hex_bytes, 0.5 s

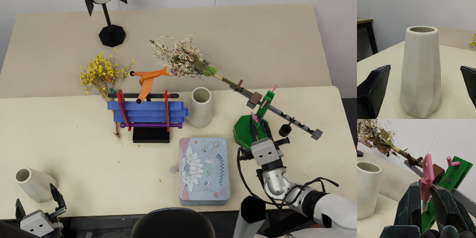R 187 679 348, -23 -9 97, 90 -40 18, 11. L -356 761 184, -49 -1 87, 87 -1 49, 76. Camera 864, 0 89 46, 100 1 0

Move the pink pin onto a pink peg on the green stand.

8A37FE83C7766D6C43FFF80080080080080080011B
